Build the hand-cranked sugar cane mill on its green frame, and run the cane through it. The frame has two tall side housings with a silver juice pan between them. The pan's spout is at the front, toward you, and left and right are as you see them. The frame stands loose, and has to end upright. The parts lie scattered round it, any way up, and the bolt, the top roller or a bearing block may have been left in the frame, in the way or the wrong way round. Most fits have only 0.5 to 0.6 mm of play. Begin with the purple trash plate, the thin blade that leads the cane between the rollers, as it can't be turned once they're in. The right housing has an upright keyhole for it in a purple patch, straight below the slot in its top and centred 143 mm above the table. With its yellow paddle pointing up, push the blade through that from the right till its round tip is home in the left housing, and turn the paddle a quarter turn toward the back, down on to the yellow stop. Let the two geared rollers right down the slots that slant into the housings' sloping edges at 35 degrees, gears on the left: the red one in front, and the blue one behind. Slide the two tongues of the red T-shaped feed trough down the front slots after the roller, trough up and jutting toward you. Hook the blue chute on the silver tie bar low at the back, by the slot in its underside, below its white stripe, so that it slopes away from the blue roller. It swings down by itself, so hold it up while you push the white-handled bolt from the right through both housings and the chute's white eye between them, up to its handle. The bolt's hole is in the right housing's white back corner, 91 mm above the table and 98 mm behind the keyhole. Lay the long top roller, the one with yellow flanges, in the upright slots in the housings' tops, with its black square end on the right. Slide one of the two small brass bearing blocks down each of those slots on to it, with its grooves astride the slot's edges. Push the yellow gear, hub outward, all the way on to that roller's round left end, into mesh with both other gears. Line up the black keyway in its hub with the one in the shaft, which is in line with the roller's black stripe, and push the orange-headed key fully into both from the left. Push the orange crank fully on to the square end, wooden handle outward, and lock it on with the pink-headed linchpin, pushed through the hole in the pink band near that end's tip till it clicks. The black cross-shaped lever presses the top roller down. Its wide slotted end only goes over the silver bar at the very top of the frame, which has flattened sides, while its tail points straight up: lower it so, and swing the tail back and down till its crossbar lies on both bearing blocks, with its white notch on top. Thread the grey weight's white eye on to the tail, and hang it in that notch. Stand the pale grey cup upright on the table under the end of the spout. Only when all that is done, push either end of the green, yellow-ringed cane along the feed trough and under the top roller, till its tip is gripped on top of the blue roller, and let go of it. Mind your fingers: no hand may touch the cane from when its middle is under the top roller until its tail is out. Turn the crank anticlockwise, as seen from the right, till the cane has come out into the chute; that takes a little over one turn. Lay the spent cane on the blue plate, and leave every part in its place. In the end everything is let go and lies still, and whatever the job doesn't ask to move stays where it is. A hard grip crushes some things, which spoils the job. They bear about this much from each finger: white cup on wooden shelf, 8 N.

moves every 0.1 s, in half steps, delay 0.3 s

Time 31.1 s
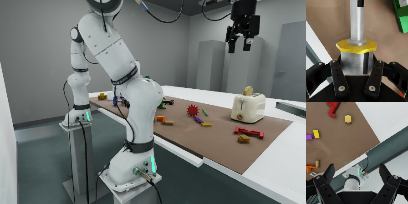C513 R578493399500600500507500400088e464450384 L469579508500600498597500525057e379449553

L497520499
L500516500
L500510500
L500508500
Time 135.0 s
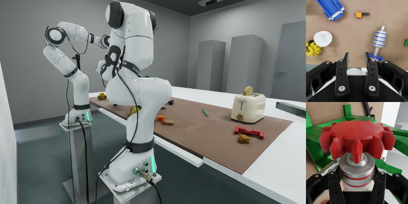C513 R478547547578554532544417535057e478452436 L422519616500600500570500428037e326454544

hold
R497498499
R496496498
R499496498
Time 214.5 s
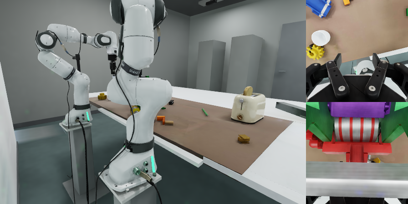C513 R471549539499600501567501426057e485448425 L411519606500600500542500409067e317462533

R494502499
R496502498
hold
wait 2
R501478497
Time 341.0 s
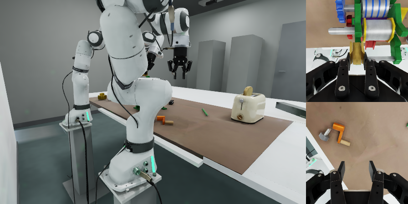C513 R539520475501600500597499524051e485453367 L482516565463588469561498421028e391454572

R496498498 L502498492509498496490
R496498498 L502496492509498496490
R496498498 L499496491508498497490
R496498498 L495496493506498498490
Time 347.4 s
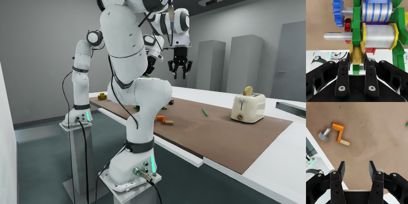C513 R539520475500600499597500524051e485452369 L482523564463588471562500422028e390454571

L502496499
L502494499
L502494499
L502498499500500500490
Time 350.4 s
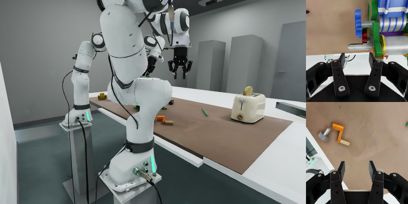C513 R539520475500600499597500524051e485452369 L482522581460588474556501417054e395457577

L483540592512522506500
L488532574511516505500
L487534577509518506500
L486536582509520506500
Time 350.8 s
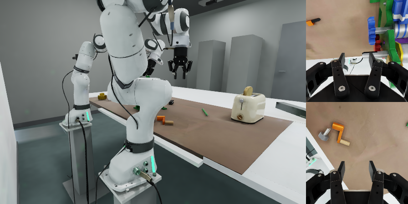C513 R539520475500600499597500524051e485452369 L480528592456587479549504413054e397459580

L484540593512524506500
L489532573511518505500
L492534576509518506505
L491536582510522508505
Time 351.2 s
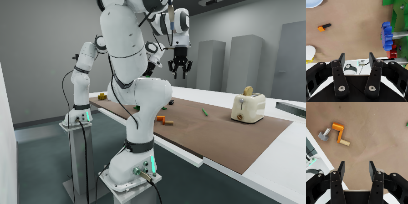C513 R539520475500600499597500524051e485452369 L477532602452586484543506410054e398460582

L491542596510526508500
L496532576509520506500
L498534579507520507500
L498534586508522509500
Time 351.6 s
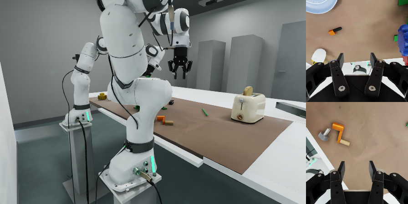C513 R539520475500600499597500524051e485452369 L474537612448584489535509407058e400462585

L497538599510526510500
L504530580507520507500
L504532580506520508500
L504532587507522510500
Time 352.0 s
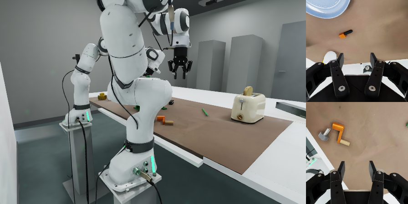C513 R539520475500600499597500524051e485452369 L471543622443582494526511404058e402465587

L499534600506526513500
L504526580507522510500
L502528581505522511500
L501530587505524514500
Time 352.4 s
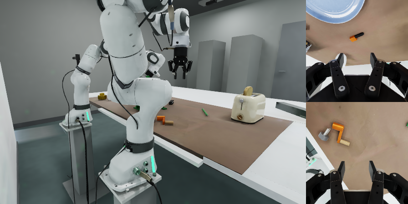C513 R539520475500600499597500524051e485452369 L468548631438579499517512402058e404468591

L497532599504526517500
L503524578505520514500
L501526579503520515500
L498526586502524518500
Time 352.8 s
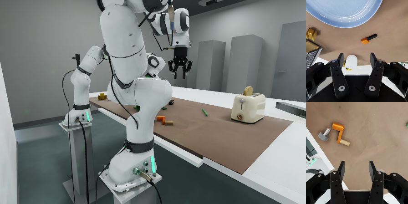C513 R539520475500600499597500524051e485452369 L466553642434575505507512401058e407472594

L496528597502528520500
L500520578504522517500
L500522578502520518500
L499522583502522520500
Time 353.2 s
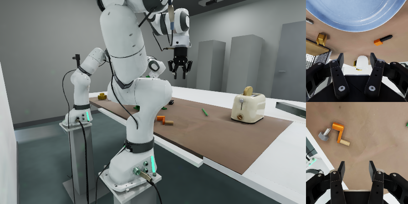C513 R539520475500600499597500524051e485452369 L464558652429570510497511401058e411478597

L497524594500526524500
L496530600499528527500
L496534597499526527500
L500530588500524524500
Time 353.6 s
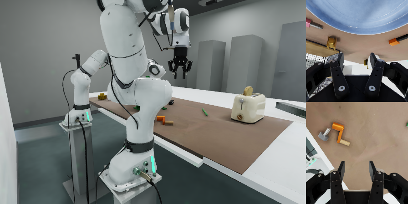C513 R539520475500600499597500524051e485452369 L461563662425564515487507401058e414484600

L507518570502520520500
L503508554505516514500
L501500543507514510500
L498496536508512509500
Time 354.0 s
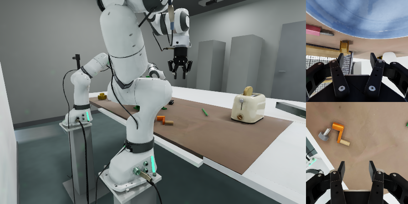C513 R539520475500600499597500524051e485452369 L458570673420557519477501403058e417492604

L498496536507512507500
L497498534509512506500
L497502534508512504500
L498504533508512504500
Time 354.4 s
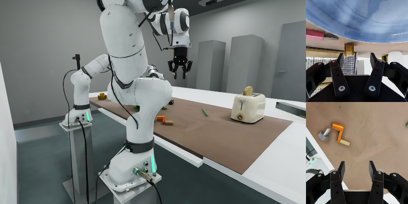C513 R539520475500600499597500524051e485452369 L455573678418553521474498403058e418496605

L497502531508512504500
L497502531508514504500
L502498530507514503500
L505494525507512503500
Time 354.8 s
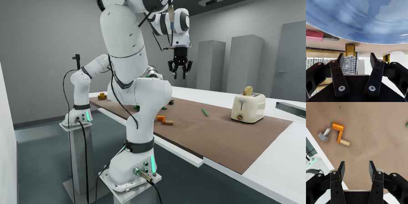C513 R539520475500600499597500524051e485452369 L453574679417552521474498403058e417496606

L509490523507512503500
L510486522508512502500
L510486522508512502500
L510486522508512502500
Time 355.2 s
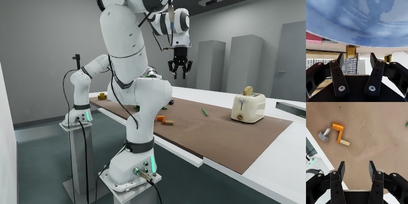C513 R539520475500600499597500524051e485452369 L452576680417552521474497404058e417496607

L509488516507510503500
L507488507504506502500
L506490501
L503492501
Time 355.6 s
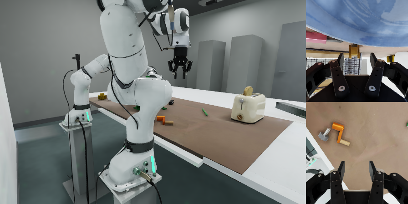C513 R539520475500600499597500524051e485452369 L452576682418551524471499404058e417496607

L500494500
hold
hold
hold
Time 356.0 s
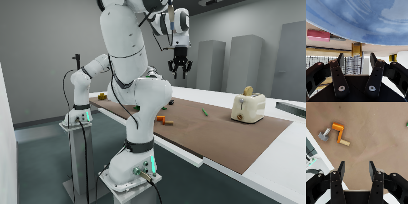C513 R539520475500600499597500524051e485452369 L453575683418550527469500405058e417496606

hold
hold
hold
L482514505
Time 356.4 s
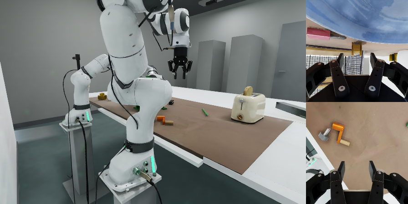C513 R539520475500600499597500524051e485452369 L453574683418550527469500405058e417496606

L466524511
L464524510
L457524512
L461520510
L464516508
L472512505
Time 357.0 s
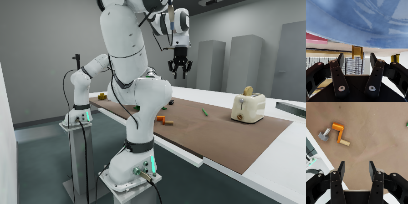C513 R539520475500600499597500524051e485452369 L450577684418549528468499405058e416495606

L478510503505498497500
L481510504505498497500
L481510504507498495500
L481510504508496497500
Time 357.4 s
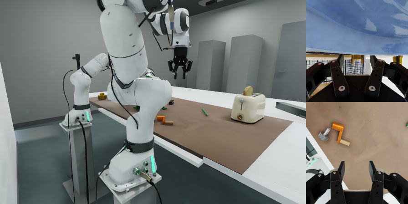C513 R539520475500600499597500524051e485452369 L445580686417550527468497405058e414493608

L479510505508496497500
L482510505506496498500
L488508503505496497500
L492504503507496495500
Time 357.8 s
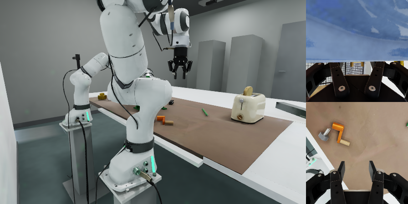C513 R539520475500600499597500524051e485452369 L443581686418550527467497406058e413491608

L497502502507496495500
L498500501507496495500
L498500501507496495500
L498502501505496497460
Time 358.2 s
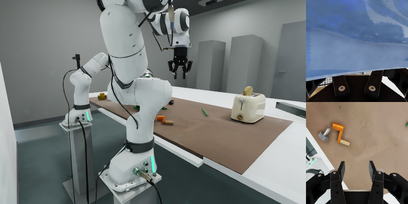C513 R539520475500600499597500524051e485452369 L441582687418550527467497406058e412491608

L498502501505498497460
L500502500503498498460
L501502497502500499460
L501500497500500500471
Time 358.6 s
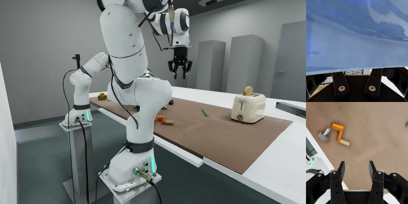C513 R539520475500600499597500524051e485452369 L441582687418550527468499405048e412490608

L501502497500500500471
L501502497500500500471
hold
hold
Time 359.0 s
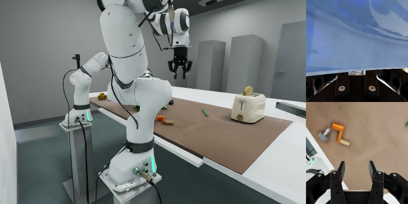C513 R539520475500600499597500524051e485452369 L441582687418550528468501405028e412490609

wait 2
L500484500
L500468500
L500434500
L498402501
L494412499
L493432497
L491462497493500505490
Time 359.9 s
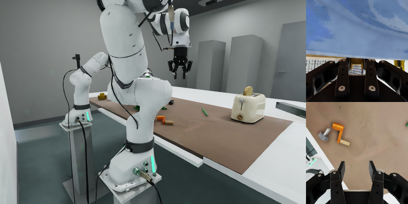C513 R539520475500600499597500524051e485452369 L442579687419551528468502405028e411489608

L489482495492500506490
L489490495492500506490
L492490496492500506490
L496488498493500505490
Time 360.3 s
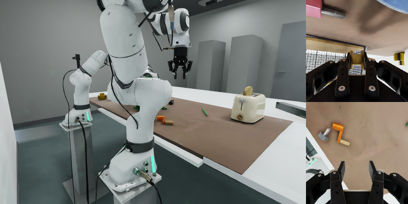C513 R539520475500600499597500524051e485452369 L442571688419551529468505405028e409484606

L499490498
L503492501
L504494502
L504496502
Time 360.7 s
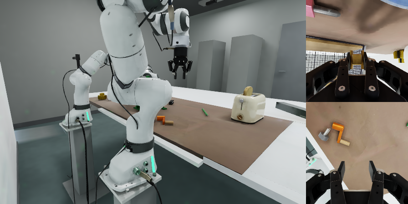C513 R539520475500600499597500524051e485452369 L441571687418550528468501405028e409484607

hold
hold
L501502497
L501504497
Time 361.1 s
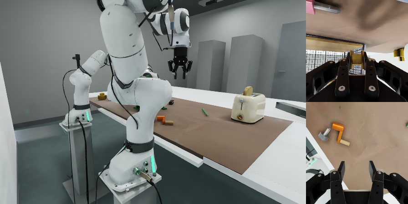C513 R539520475500600499597500524051e485452369 L441569687418550528468500405028e409484607

L501504497
L501504497
hold
hold
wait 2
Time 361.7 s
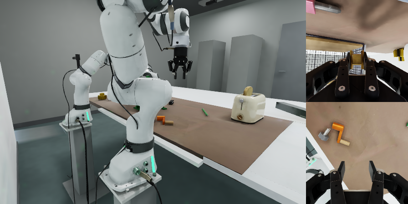C513 R539520475501600499597500524051e485452369 L441569687418550528468500405028e409484607

L490470468492506498490
L480438436483514497490
L469406405478522496490
L458380386475528495490
L451372376473532492490
L446378375473532492490
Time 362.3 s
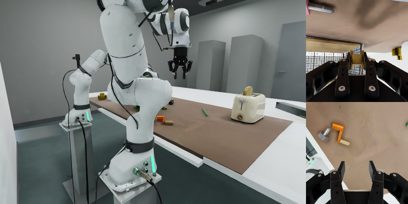C513 R539520475501600499597500524051e485452369 L441567684419552526466495406028e407481604

L447390376472534490490
L452400380470536492490
L461408379469538490490
L468412379467538491490
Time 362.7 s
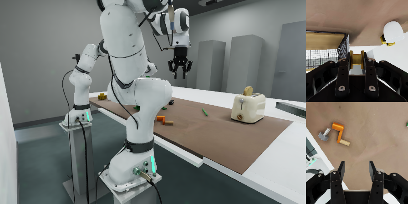C513 R539520475501600499597500524051e485452369 L438549666423558528455483412028e396463592

L475414379466540489490
L482416382466540489490
L487418383466540489490
L492420382467540491490
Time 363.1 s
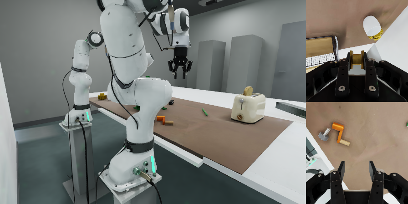C513 R539520475501600499597500524051e485452369 L435534648430566528441469426028e382452577

L498424380467540491490
L504428378467540494490
L507440391469536494490
L511448403472534495490
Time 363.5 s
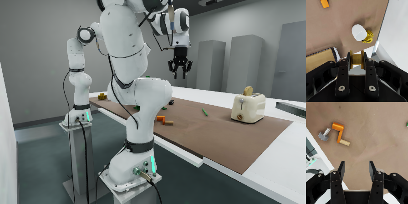C513 R539520475501600499597500524051e485452369 L435521629440576526426460446028e371447564

L513458420477528494490
L519460426477526494490
L524460425475526495490
L522464434478524496490
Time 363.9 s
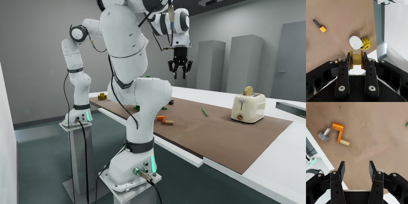C513 R539520475501600499597500524051e485452369 L437513614446581523418455465028e364446556

L527464430477526494490
L532466427474528494490
L530470434477524494490
L536470432477526494490
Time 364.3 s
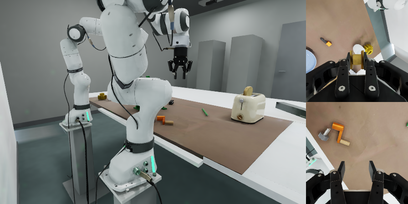C513 R539520475501600499597500524051e485452369 L440507602451585518413454483028e362446554

L541472428475526495490
L540478438478524496490
L548482436476524497490
L557486434472526498490
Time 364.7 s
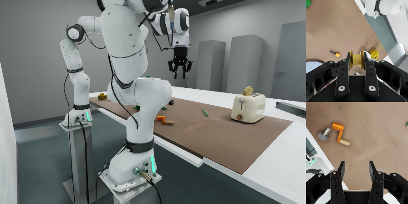C513 R539520475501600499597500524051e485452369 L445503590456589511410456503028e362446554

L555490443474522498490
L562492443473524499490
L567494439472526498490
L562496445474524498490
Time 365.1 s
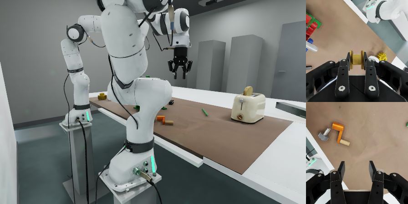C513 R539520475501600499597500524051e485452369 L450499579460592505410460520028e363446555

L567498442473524496490
L572500439472526498490
L566500445474522498490
L574504445472524498490
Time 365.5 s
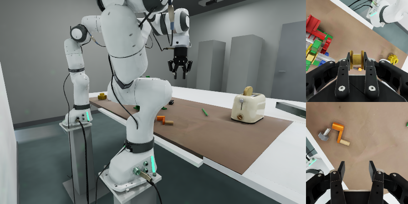C513 R539520475501600499597500524051e485452369 L458498570462593497413466536028e369447558

L579508446472524498490
L577510450472522498490
L584516449472522498490
L590520450472524498490
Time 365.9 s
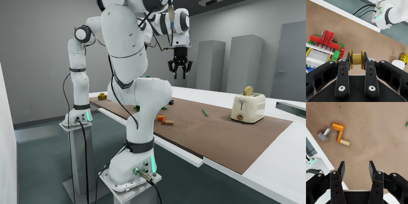C513 R539520475501600499597500524051e485452369 L466499562464593490418473551028e376448562

L591522452473524496490
L596528453472522495490
L600530455471522496490
L601532457472520495490
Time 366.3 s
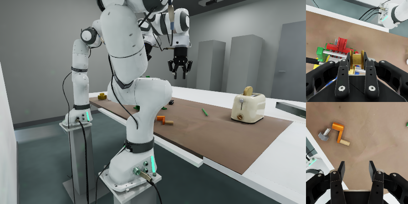C513 R539520475501600499597500524051e485452369 L476501554463591483425482564028e386451566

L584524467478514496490
L573530472481512496490
L561530480485510496490
L552530484488510496490
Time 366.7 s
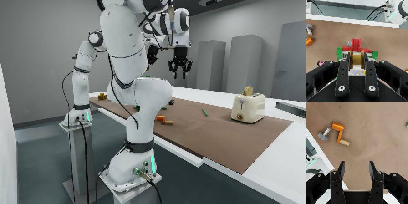C513 R539520475501600499597500524051e485452369 L488505548462589476433491573028e398458570

L545526488491508497490
L536526492495504496490
L528526498
L520526501
